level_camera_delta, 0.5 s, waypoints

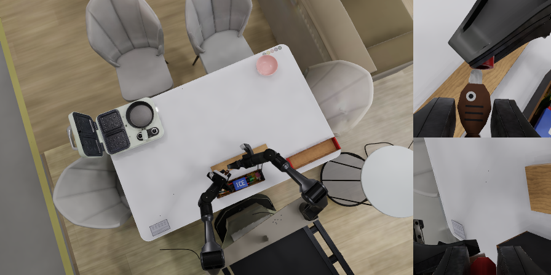R 124 1346 45, -83 51 -21, 52 85 3, 16. L 93 1354 3, 54 60 59, 81 -17 -56, 20. Camera 1497, -1 99 15, 100 1 0

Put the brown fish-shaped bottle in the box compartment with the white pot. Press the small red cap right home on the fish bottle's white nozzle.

R497497501502501501495 L500500500500500500495
